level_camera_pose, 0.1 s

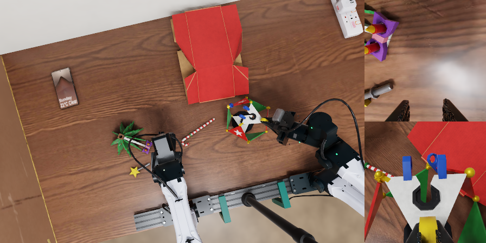R 280 874 114, -78 50 38, 44 0 90, 10. L -67 954 -11, -17 98 14, 99 16 2, 25. Camera 1043, 0 99 13, 100 0 0
R570718278422550538544500590010 L483739247483598514599516502025

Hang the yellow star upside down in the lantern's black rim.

R570719278422550538544500590000 L478736248476597509595525480026
